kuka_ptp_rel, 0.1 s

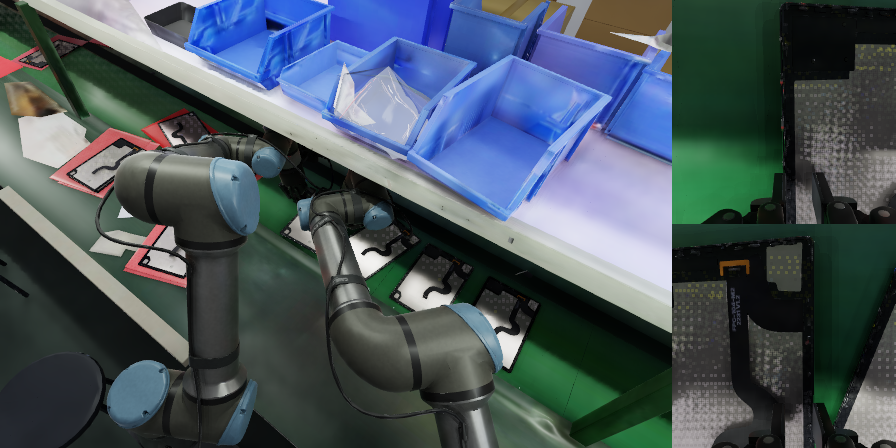R joints -41 -152 -40 -68 101 46, 658 316 33, -2 23 -97, 5 -97 -23, 21. L joints -61 -124 -88 -64 79 27, 647 455 32, 1 -23 -97, 5 -97 23, 20. Camera 51 -115 975, 50 37 -78, 59 -80 0

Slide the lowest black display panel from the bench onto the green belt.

R: PTP_REL {A1 -0.01, A2 -0.46, A3 0.83, A4 -0.15, A5 -0.15, A6 0.47}
R: GRIP(20.7)
L: PTP_REL {A1 -0.01, A2 -0.61, A3 1.03, A4 -0.57, A5 -0.06, A6 0.54}
